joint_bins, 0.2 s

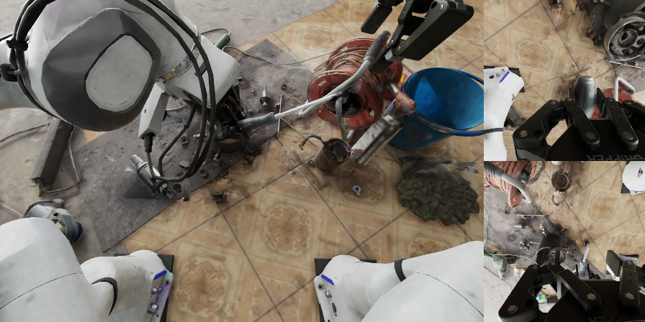R joints 30 -39 -13 -125 2 90 -68, 337 -178 475, 1 18 -98, -100 6 0, 72. L joints -51 -36 17 -154 -14 133 56, 306 6 303, 0 -42 -91, 100 7 -4, 35. Camera 67 -5 705, 38 2 -92, 2 -100 -1

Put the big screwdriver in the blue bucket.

129 128 132 104 130 152 130 208 119 145 127 144 122 130 126 1
